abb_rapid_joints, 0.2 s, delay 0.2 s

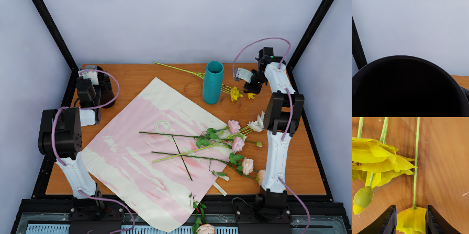R joints -6 143 130 -62 -13 -73, 548 -315 64, 27 20 -94, 91 -37 18, 27. L joints 6 109 52 49 0 0, 528 363 181, 98 11 -13, 12 -99 0, 79. Camera -173 -5 959, 53 2 -85, 2 -100 -2
T_ROB_R: MoveAbsJ [-5.6,142.8,129.8,-61.6,-12.6,-72.6], vmax, fine, tool0;
T_ROB_R: g_MoveTo 26.9;
T_ROB_L: MoveAbsJ [5.6,108.7,52.3,49.0,-0.4,-0.3], vmax, fine, tool0;
T_ROB_L: g_MoveTo 79.3;

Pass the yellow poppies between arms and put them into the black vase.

T_ROB_R: MoveAbsJ [-5.9,142.2,128.4,-59.8,-14.2,-72.4], vmax, fine, tool0;
T_ROB_R: g_MoveTo 26.3;
T_ROB_L: g_MoveTo 68.1;
